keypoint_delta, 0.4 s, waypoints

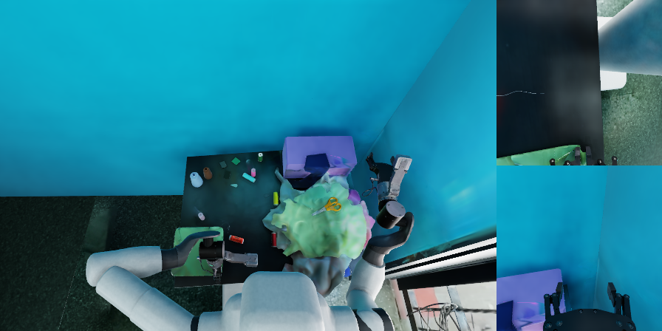R 485 906 475, 22 26 94, 97 0 -22, 71. L -145 1177 96, 0 98 -21, 1 -21 -98, 9. Camera 1198, -2 90 45, 100 2 0

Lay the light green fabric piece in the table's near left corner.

R500500500500500500500500500 L501502499499501508499498491
